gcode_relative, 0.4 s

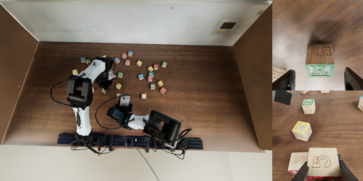R 266 50 70, 88 10 -46, 4 -99 -13, 30. L 338 200 44, -27 19 -95, -54 -84 -2, 56. Camera -9 -43 933, 36 2 -93, 4 -100 0

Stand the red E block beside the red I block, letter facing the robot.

T1 G91 G1 X13.3 Y0.9 Z-0.7 A0.0 B-5.8 C0.1 S19.3
T2 G91 G1 X-0.8 Y0.4 Z-3.0 A0.1 B0.3 C-0.1 S55.6
